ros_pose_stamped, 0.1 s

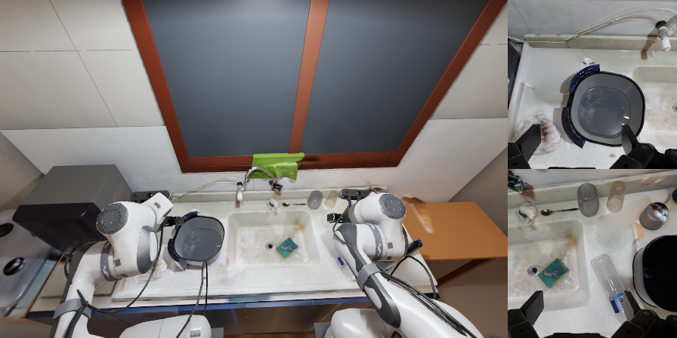R 366 -322 343, 41 -2 -91, -12 -99 -3, 88. L 352 366 404, 49 1 -87, 2 -100 0, 88. Camera -89 55 1134, 70 -3 -72, -4 -100 0
right_pose: {position: {x: 0.3658, y: -0.3224, z: 0.3431}, orientation: {x: -0.975, y: 0.064, z: -0.211, w: 0.002}}
right_gripper: {position: 0.0884}
left_pose: {position: {x: 0.3525, y: 0.3660, z: 0.4044}, orientation: {x: -0.968, y: -0.010, z: -0.251, w: 0.003}}
left_gripper: {position: 0.0884}

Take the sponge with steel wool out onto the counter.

right_pose: {position: {x: 0.3805, y: -0.2997, z: 0.3099}, orientation: {x: -0.974, y: 0.113, z: -0.197, w: 0.007}}
